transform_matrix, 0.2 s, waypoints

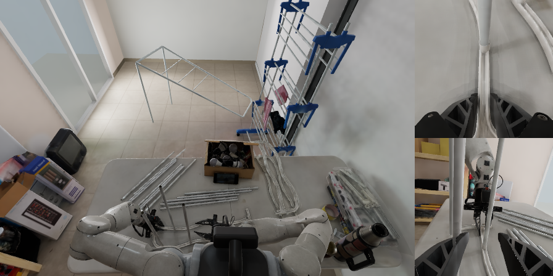R 226 131 148, 13 98 -15, 99 -11 11, 39. L 267 343 13, -2 -53 -85, -100 3 0, 14. Camera -107 80 1196, 68 1 -74, 3 -100 1
right matrix: -0.091 0.988 0.125 0.226 0.164 -0.109 0.980 0.131 0.982 0.110 -0.152 0.148; gripper: 0.039
left matrix: -0.031 -0.999 -0.015 0.267 -0.845 0.034 -0.534 0.343 0.534 -0.003 -0.846 0.013; gripper: 0.014

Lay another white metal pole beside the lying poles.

right matrix: -0.012 0.992 0.127 0.193 0.022 -0.127 0.992 0.136 1.000 0.014 -0.020 0.176; gripper: 0.040
left matrix: -0.029 -0.999 -0.014 0.267 -0.844 0.033 -0.535 0.343 0.535 -0.004 -0.845 0.013; gripper: 0.000
